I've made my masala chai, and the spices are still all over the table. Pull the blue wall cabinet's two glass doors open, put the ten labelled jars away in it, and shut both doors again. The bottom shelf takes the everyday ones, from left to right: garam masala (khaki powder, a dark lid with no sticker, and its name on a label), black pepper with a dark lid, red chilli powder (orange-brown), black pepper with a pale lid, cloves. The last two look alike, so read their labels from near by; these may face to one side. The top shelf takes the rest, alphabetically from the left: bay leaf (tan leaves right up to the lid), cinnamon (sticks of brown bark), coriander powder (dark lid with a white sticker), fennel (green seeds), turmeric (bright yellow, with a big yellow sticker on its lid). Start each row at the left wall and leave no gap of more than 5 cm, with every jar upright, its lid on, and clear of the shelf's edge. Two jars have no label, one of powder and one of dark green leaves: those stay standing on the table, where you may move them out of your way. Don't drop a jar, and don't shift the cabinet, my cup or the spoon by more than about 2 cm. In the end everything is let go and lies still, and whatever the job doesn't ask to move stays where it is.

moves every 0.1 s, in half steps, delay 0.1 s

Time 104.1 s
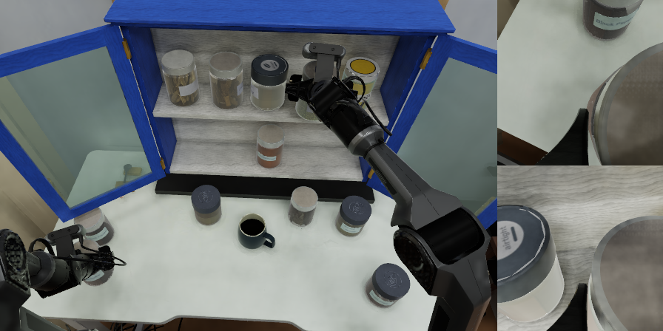C551 R544625405509554584599503488079 L407705332481585548593499537080

R506526534494502496490
R507530530494502496490
R507530526492502496490
R505530526492502496490
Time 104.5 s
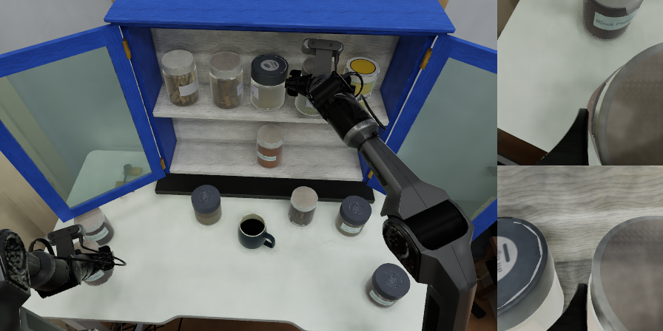C551 R545626410509554584599503488079 L407705332481585549593499537080

R505528520492502496490
R505528516494502496490
R505528514494502496490
R505526516494502496490
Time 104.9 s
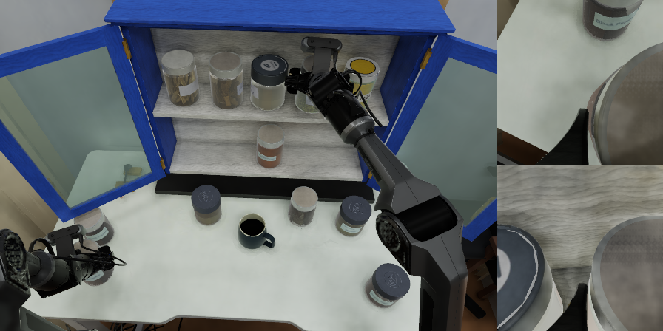C551 R545628413509554583599503488079 L407705332481585549593499537080

R503526518494502496490
R503524512494502496490
R504524506492502496490
R504522502492502496490
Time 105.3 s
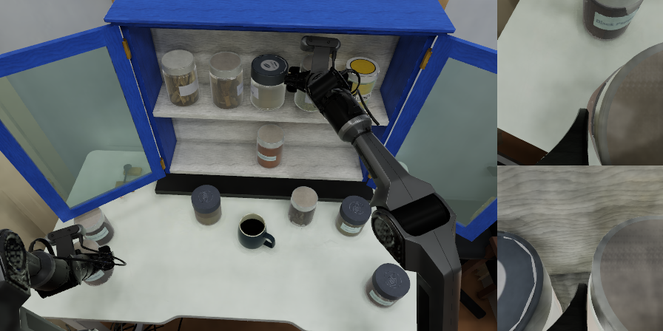C551 R545628415509554584599502488079 L407705332481585549593499537080

R504522500494502496490
R504522500494502496490
R504522500494502496490
R504520500494502496490
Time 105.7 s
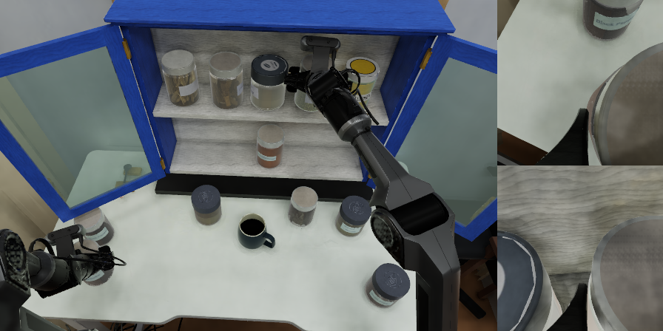C551 R545629415509555583599502488079 L407705332481585549593499537080

R504516500
R502508500
R502508500
R502508500
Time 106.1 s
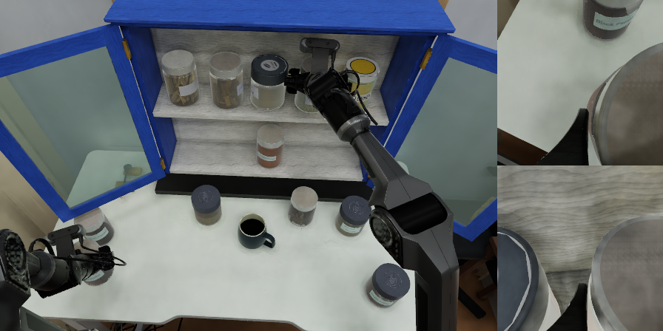C551 R545630415510555583599501488079 L407705332481585549593499537080

R500508500
R500506500
R502506500
R500506500
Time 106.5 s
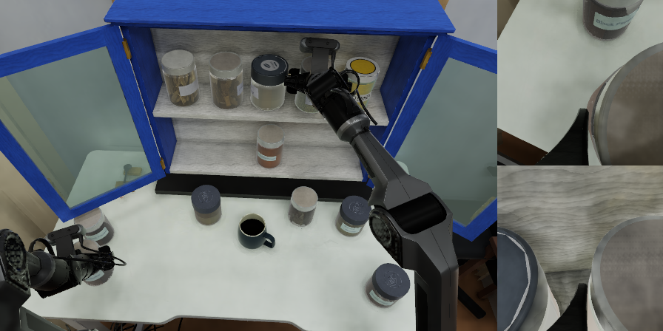C551 R545630415510556583599501487079 L407705332481585549593499537080

R500506500
R500506500
R500506500
R500506498
R500504498
R500504500
R500504500
R500504498
R500504498
R500504500
R500504500
R500504500500500500514
R500504500500500500511
R500504500500500500508
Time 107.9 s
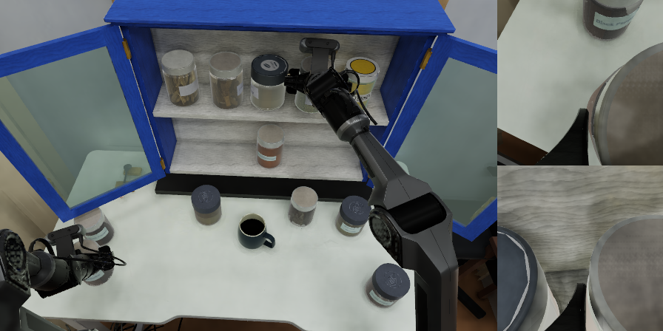C551 R545632415510557582599500487089 L407705332481585549593499537080

R498492502
R491482488
R485482477
R484480465
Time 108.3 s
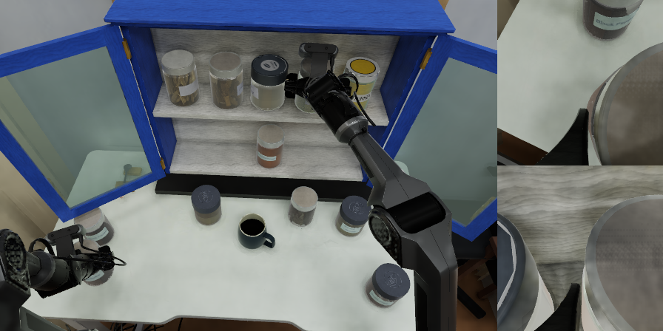C551 R546634414512558580599498486089 L407705332481585549593499537080

R482474461506496504500
R484470455506496506500
R483468449508496506500
R485466437508496506500
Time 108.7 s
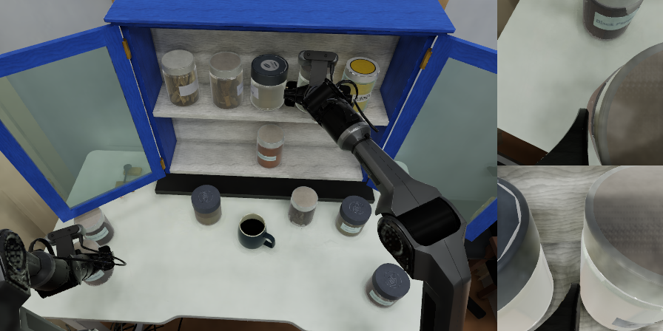C551 R545634406512559579599498486089 L407705332481585549593499537080

R484464427508496506500
R486478427504494504500
R489494430502490504500
R492524450498484502500
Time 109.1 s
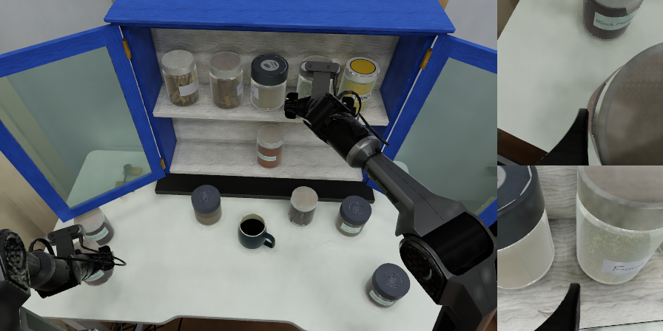C551 R545633394512560579599497488089 L407705332481585549593499537080

R494546468496480502500
R495558488494478502500
R498564496494478504500
R502564502494480506500
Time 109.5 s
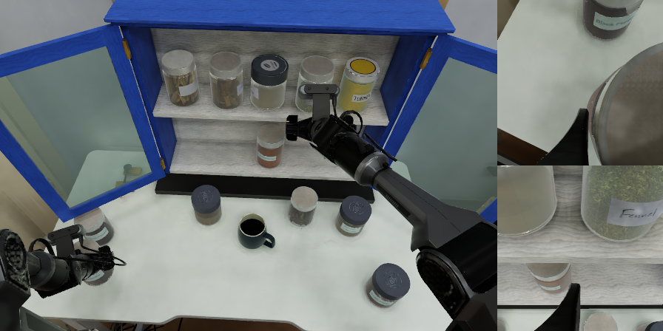C551 R545645390505565576600495498089 L407705332481585549593499537080

R502564502494480508500
R502566502494482508506
R504570502494484508506
R508574498494486510505 L516500507500508500490
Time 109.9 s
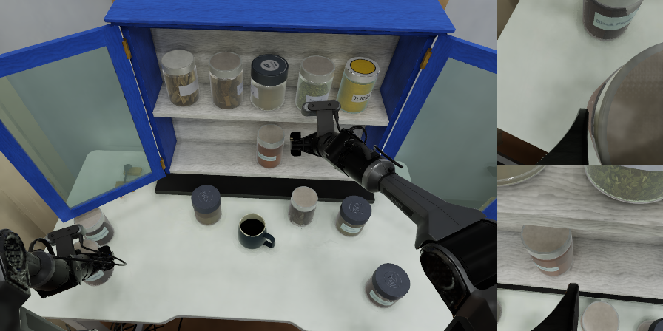C551 R547657389497569573600497507095 L407705332481585549593499537080

R514576495494486510500 L533500514500516500490
R520572491497488512500 L555500523500528500490
R523568487499490512500 L567500529500532500490
R527564485503494512500 L577502526500536500490
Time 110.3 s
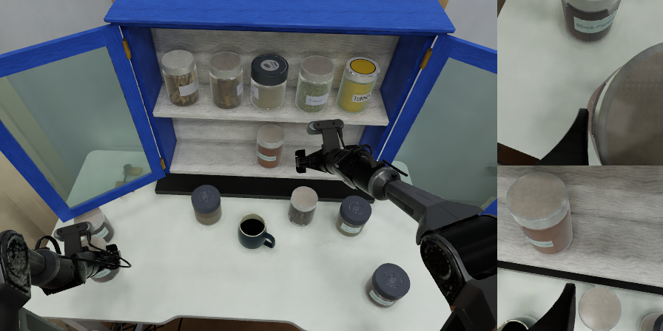C551 R551671386490572569599501514096 L414705336487585551597499525080

R529562483505496512500 L581504522498536500490
R533560482505498512500 L581504516498536500490
R537558480507500512500 L581502512498534500490
R541552478508502510500 L578512506498532500490
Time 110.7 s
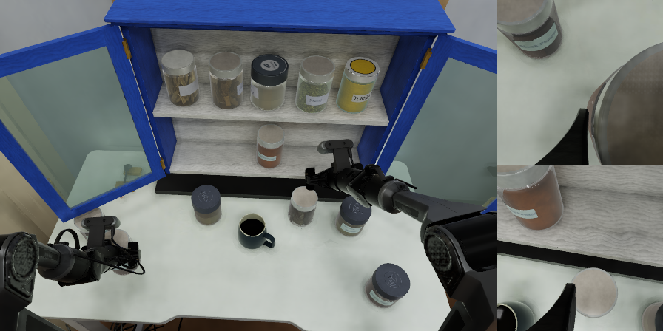C551 R558683382485572567598505516096 L427704340499584554600500503080

R547546476510506508500 L574522502496530500490
R555538473510510506500 L550546500498520500490
R559532471512510503500 L528564501500510500490
R562528467512512501500 L512572501
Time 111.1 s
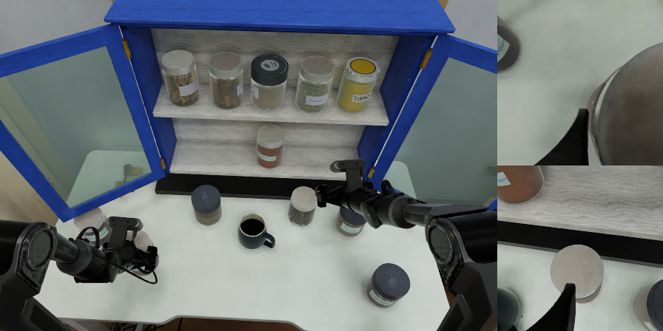C551 R566692375485571569599507514096 L436711341505585552600500490080

R564526465514514499500 L506574498
R543512482512512499500 L504550494
R541508484512512499500 L504538492
R541506484510512498500 L504532492
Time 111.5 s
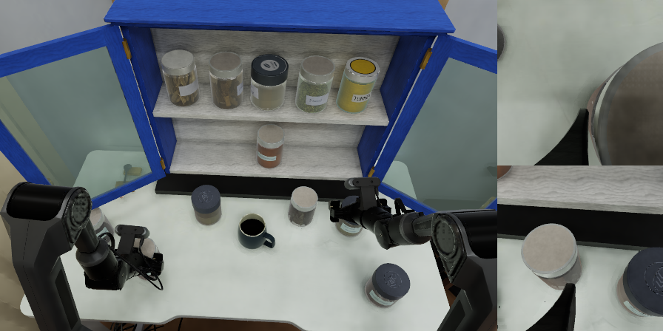C551 R573696370489569572599506509096 L436719341505585553599501490080

R543508482510512498500 L502534492
R531504488508508498500 L502522494
R528500493508508498500 L502516496
R526500495508508498500 L502514498
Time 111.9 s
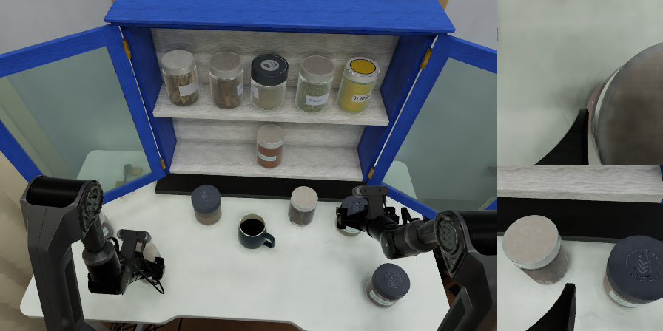C551 R579698366493568573600504506096 L436724340505585552599501489080

R526502493508508498500 L502514498
R526502495508508498500 L502512498
R524500495506508498500 L502510496
R522498497506508498500 L502510496
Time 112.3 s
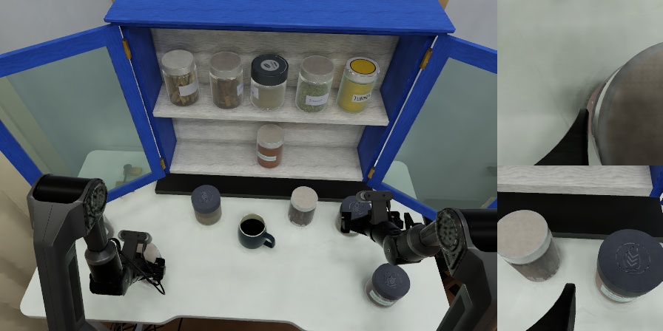C551 R581700364496567574600502504096 L436726340505585553599501489080

R522498497506508498500 L502510496
R522500495506508498500 L502510496
R516498499506506498500 L502508496
R512496501506506498500 L502506494
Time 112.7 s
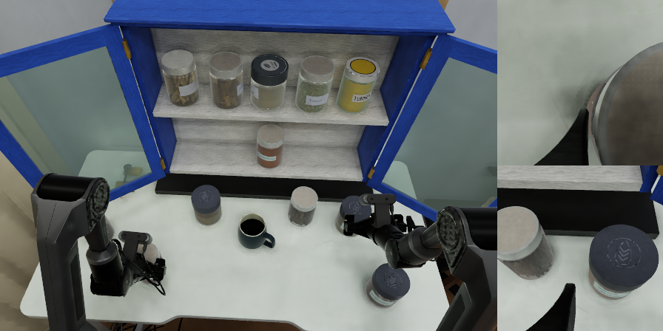C551 R583701362498567574600501502096 L437726341505584554599501489080

R510494506506504500500 L502506492
R508492506506504500500 L502506492
R506492504506504500500 L502506492
R506494504504504500500 L502506492
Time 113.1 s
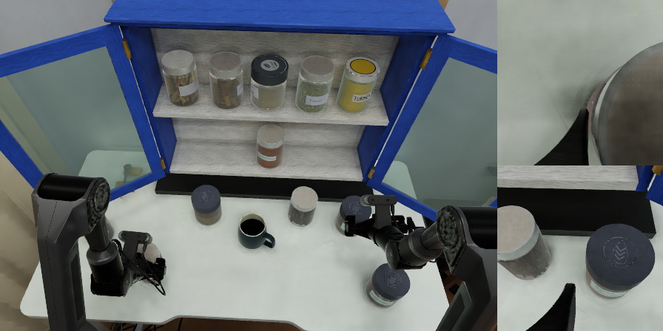C551 R584700362499566575600501501096 L437726341505584554599500490080

R504494504 L502506492
R502496504 L500506492
R502496502 L500506492
L500506492
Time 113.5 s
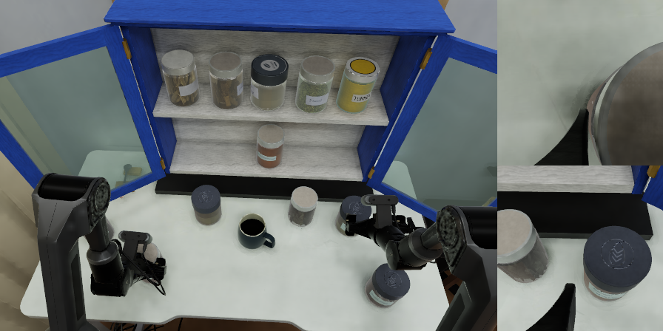C551 R585700363500565576600500500096 L437726341506584554599500490080

L500506492
R501514514 L500504496498500500521
R501530524 L498502498500500500521
R502546536 L500500500500500500514
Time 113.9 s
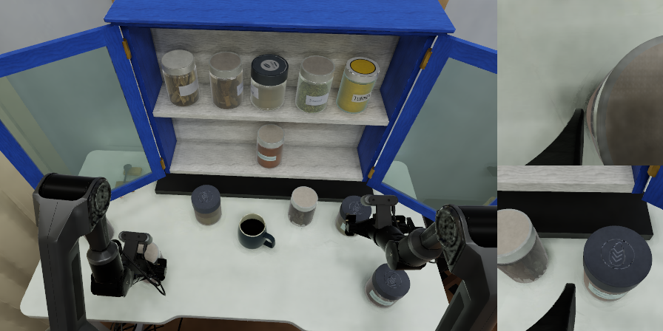C551 R585702364500566575600500500096 L437727340506585553599500490098

R502552544 L500496502
R500554546 L498486498
R500556546 L496478492498498502500
R500556546 L496466490
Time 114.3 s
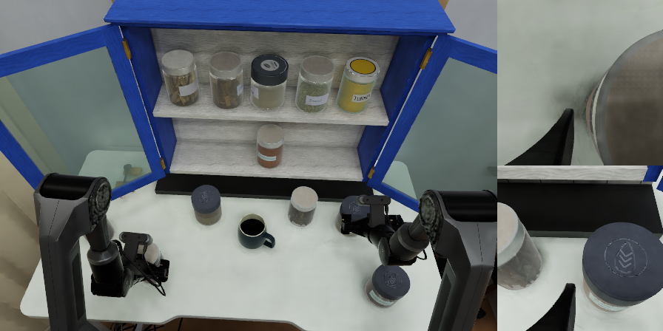C551 R585712370500566575600500499096 L437726341506584554599500489099

R498558546 L495462482
R498556546 L495460476
R498552544 L493458476
R498544538504500500500 L493452474
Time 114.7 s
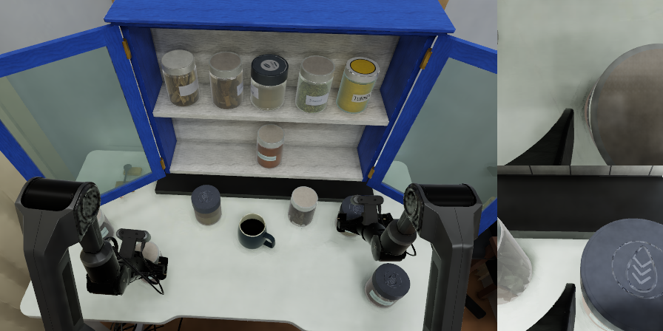C551 R585722376500566575600500499096 L437720339506584553599499490099

R498538532 L495448474
R499522522 L494438468
R497508514 L494430464
R496500508502498500466 L492426460498500498500
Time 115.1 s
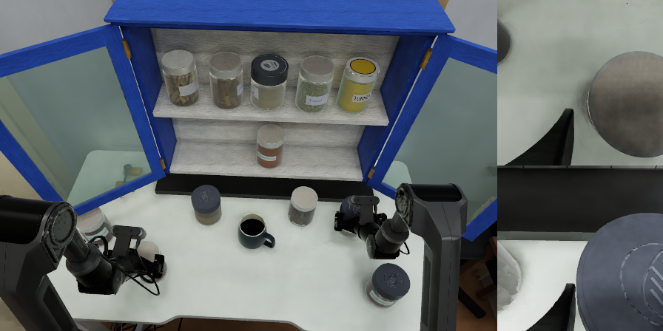C551 R586727380501565576600500498096 L437710337506584554599500490099

R496498506502498500466 L494426458
R496500506502498500478 L485426475500492496500
R494500506502498500478 L478426495504486494500
R496498506502498500492 L467450528510476494500
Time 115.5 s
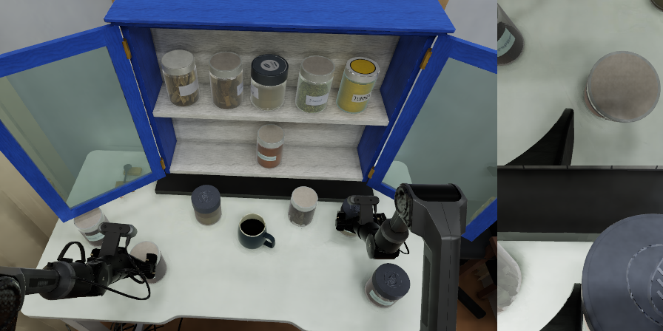C551 R586727380501565576600500499085 L435698333506584554600498492099

R498500504500500500492 L463468554516470493500
R498490502500500500492 L453484564518466495500
R498482502 L445492567520462497500
R498468500 L437496563520460499500
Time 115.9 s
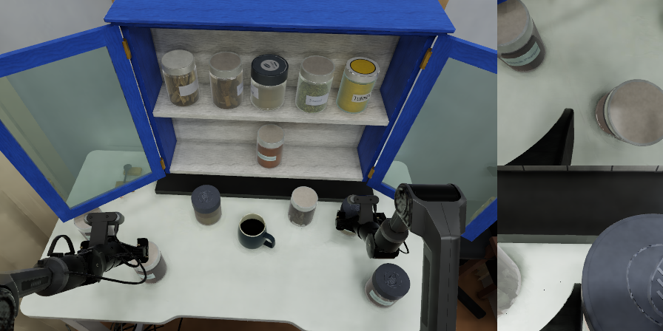C551 R586727380501565576600500499085 L428695341498580560600496508099

R498452500 L431496559520460501500
R498430500 L427496556520460505500
R498420500 L424498550520462507500
R498414498 L426498540518464507500
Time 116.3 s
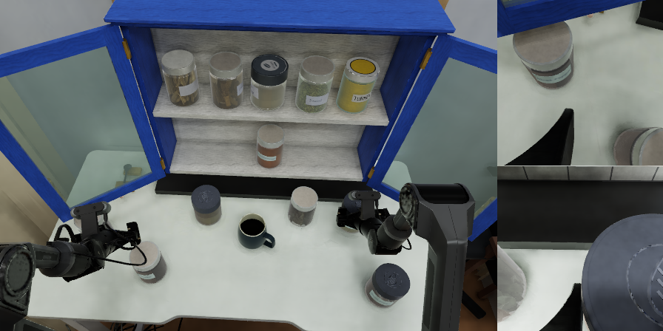C551 R586719381501565576600500499085 L418697350484574565596496528099

R500420498 L433496529514470507500
R500430496 L445496521512476505500
R500444496 L457496516510480506500
R500464496 L461496512508482506500
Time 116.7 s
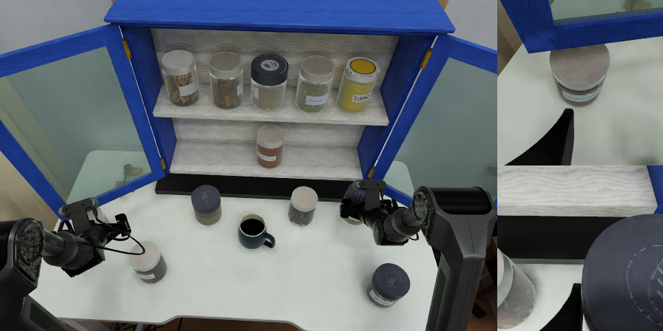C551 R586709381501565576600500499085 L410698353473570566592498540099

R500478496 L465494512508484506500
R500486496 L466494510508486506500
R500486496 L470494509506488506500
R500486498 L472494507506488504500
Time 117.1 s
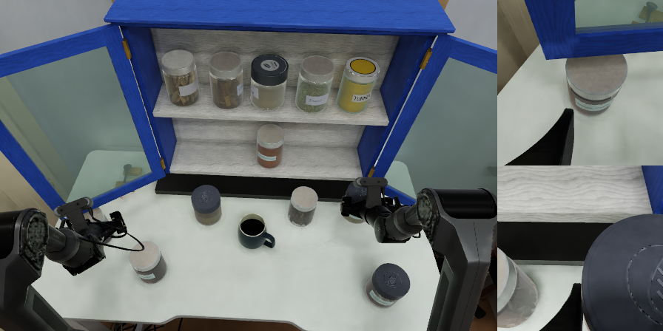C551 R585707381501565576600500499085 L405698355467568566589499545099

R500488498 L472494507506488504500
R500492500 L472494507506488504500
L474494507506490504500
L480492505506492504500
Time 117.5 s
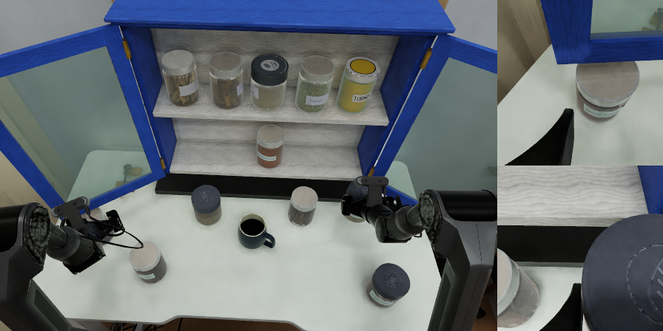C551 R585706380501565576600500499085 L402699355463566565587500549099

L486490505504494502500
L492490502504494502500
L492492502504496502500
L492492500
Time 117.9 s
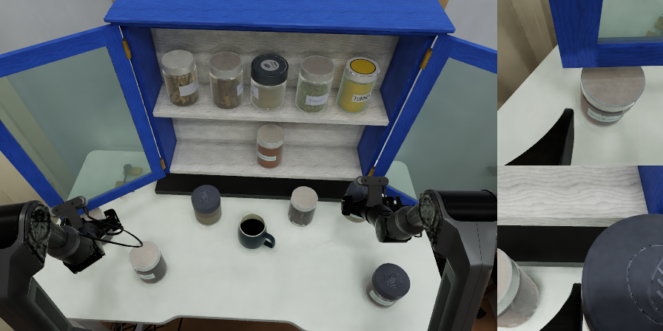C551 R585706380501565576600500499085 L401699355462566565586500551099

L494492502
L496494502
L496494500
L498496500
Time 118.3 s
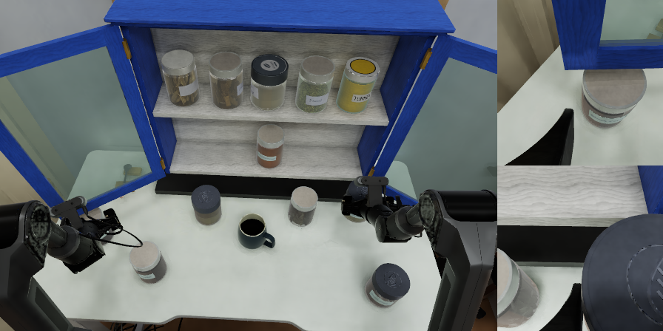C551 R585706380501565576600500499085 L401698356461565566586500551099

hold
hold
hold
hold
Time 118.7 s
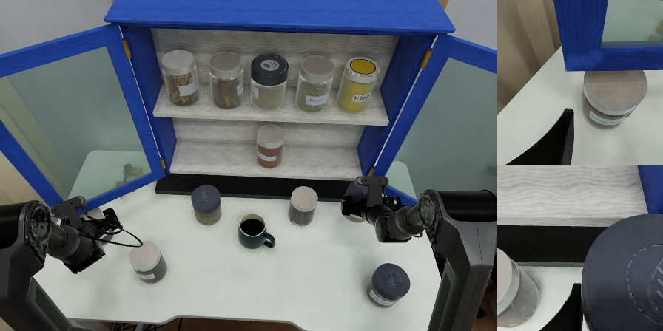C551 R585706380501565576600500499085 L401698356461564566586500551099

R479502487500500502490 L492516508
R459502474 L487532519498498500500
R440502459 L481552529
R436496455504502504490 L480560535
R442494451504502502490 L480564537
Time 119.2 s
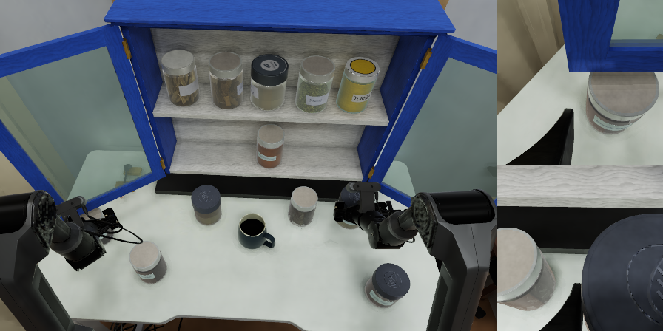C551 R577707374499567575600502500085 L397705359459565564585501553099

R445496447504504500490 L482566537
R464524460504504498490 L482566539
R481550475506504496490 L482568537
R496572492504504498490 L484564535
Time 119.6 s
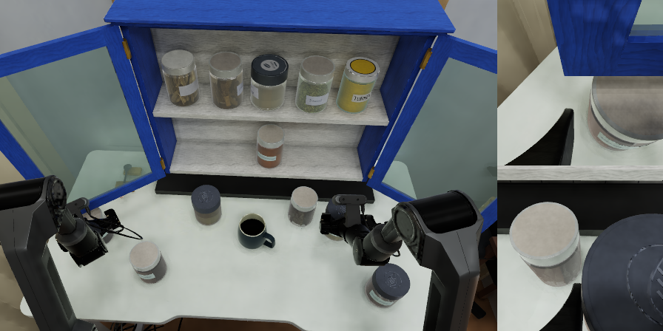C551 R568709366499566575600501501085 L394715365459565564585501553099

R504582496 L486562533502502498500
R506576500 L487556529
R502564508 L489548527
R498552510506502500490 L495532516500502500493
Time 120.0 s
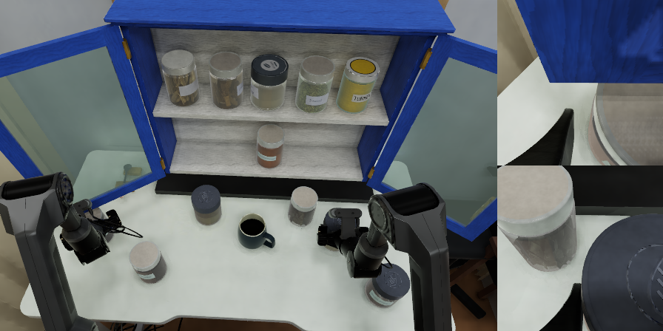C551 R570722365501567574600500498085 L391724369459565564585500553099

R496544508 L500518508500502500493
R496528506 L504510502500502498460
R498514506 L504508502500502498461
R500508504 L504508502500502498475
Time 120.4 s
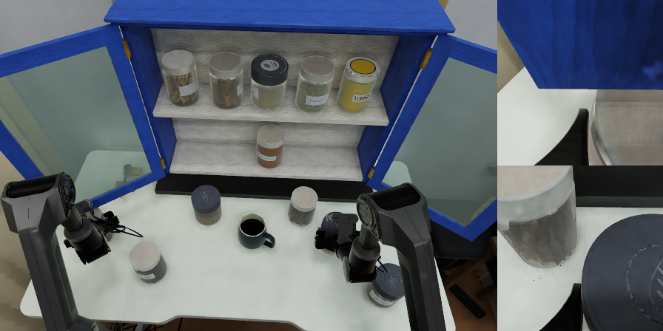C551 R569727366501565576600500498085 L390725370459564565584500554080

R500508502 L504508500500504498475
R500508500 L504508500500502498475
R502508500 L504508498
R502508500 L504508496
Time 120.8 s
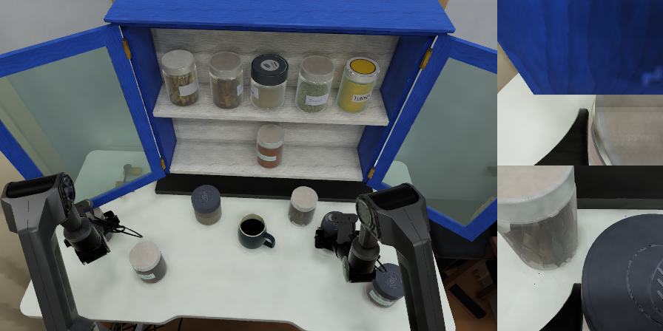C551 R569727366501564576600500499085 L390725371459563566585500553080

R502508498 L502508496
R502508498 L502506496
R502508496 L502506496
R502508496 L504506496
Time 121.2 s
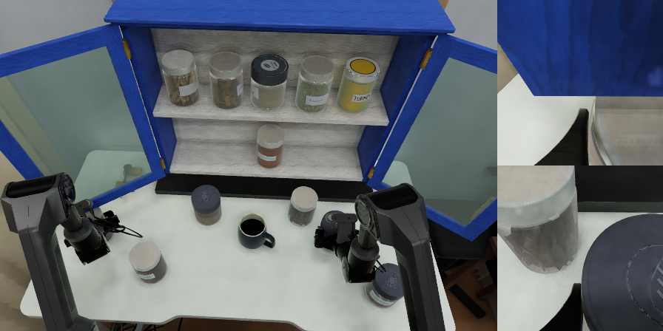C551 R569727367501563577600500498085 L390725371459563566585499553080

R502508494 L504506496
R502506494 L506496492
R502506494 L510486490
R502508494 L527486475
R502506494 L542484466498498498490
R502506496 L554484457
R502506496 L556484453
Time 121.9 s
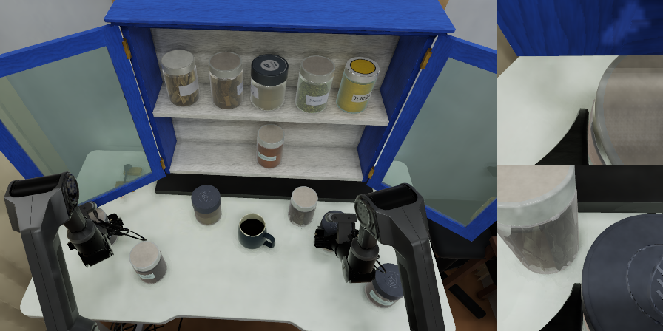C551 R569727367501563577600500498085 L397725367461566565585499552080

R502506496 L552472455
R502506496 L544462460502498504490
R502506496 L527460475504500504490
R502506496 L512448491508498506490
